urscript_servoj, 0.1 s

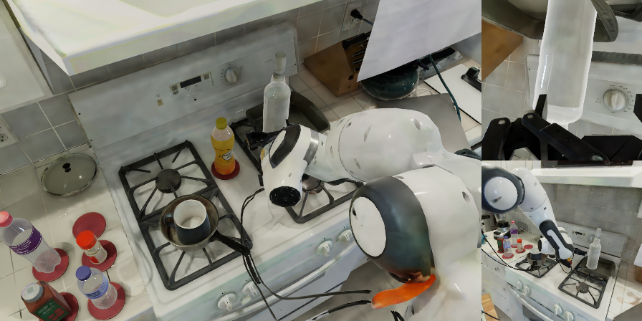R joints -16 18 21 -123 -151 146 145, 712 35 169, 93 -15 -34, 10 98 -17, 86. Camera -4 260 959, 60 -11 -79, -18 -98 0
servoj([-0.2719, 0.3075, 0.3692, -2.1415, -2.6378, 2.5421, 2.5236])
rq_move(0)

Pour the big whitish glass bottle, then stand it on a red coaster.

servoj([-0.2873, 0.3399, 0.3650, -2.1136, -2.6346, 2.5318, 2.5750])
